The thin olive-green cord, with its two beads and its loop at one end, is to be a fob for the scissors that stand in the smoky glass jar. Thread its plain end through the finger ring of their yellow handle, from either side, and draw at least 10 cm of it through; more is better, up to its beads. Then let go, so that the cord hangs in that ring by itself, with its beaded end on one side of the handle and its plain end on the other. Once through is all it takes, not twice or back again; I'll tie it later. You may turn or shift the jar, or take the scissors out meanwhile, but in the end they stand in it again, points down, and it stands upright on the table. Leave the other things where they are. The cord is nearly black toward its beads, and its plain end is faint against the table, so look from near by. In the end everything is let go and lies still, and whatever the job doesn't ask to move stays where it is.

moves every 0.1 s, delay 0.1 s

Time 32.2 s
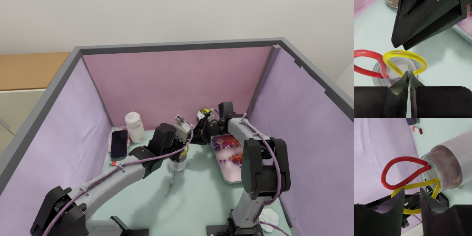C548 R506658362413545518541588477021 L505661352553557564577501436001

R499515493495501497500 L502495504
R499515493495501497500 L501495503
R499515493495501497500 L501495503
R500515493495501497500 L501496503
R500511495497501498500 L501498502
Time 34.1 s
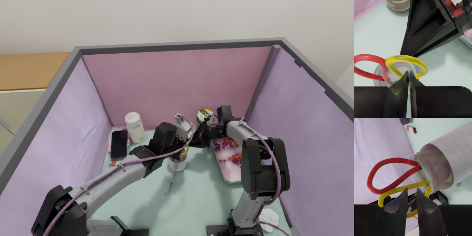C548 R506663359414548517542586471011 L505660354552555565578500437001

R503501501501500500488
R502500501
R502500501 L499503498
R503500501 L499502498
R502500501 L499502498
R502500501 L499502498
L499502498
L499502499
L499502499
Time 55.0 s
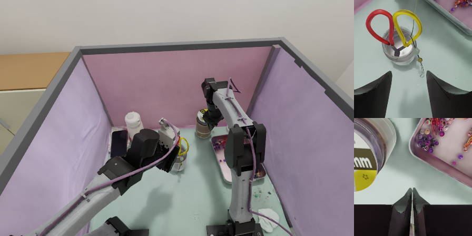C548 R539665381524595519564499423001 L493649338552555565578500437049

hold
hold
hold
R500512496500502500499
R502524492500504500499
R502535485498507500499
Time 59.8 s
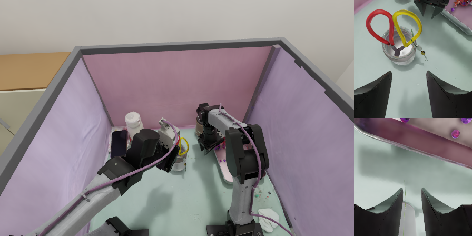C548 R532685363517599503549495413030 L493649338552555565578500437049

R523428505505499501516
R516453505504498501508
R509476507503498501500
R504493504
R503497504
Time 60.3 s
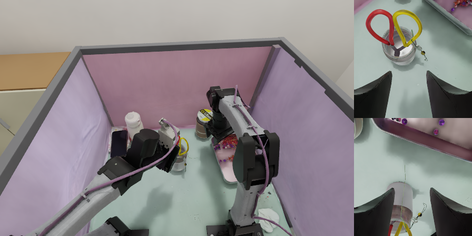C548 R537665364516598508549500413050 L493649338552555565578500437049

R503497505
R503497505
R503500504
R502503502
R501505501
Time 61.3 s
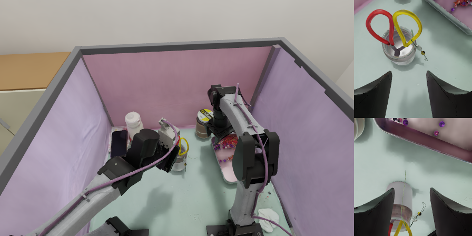C548 R538664365515599508550499413050 L493649338552555565578500437049

hold
hold
hold
hold
hold
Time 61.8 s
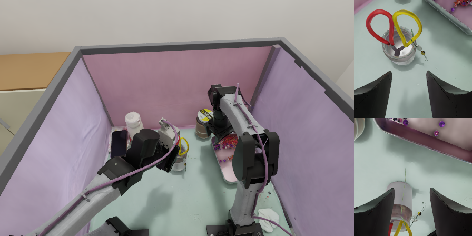C548 R538664365515599508550499413050 L493649338552555565578500437049

hold
hold
hold
hold
hold
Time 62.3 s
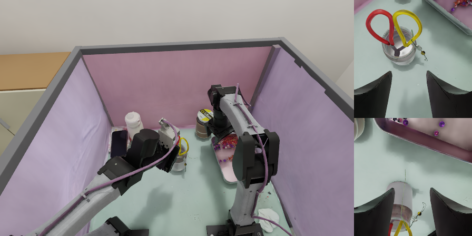C548 R538664365515599508550499413050 L493649338552555565578500437049

done
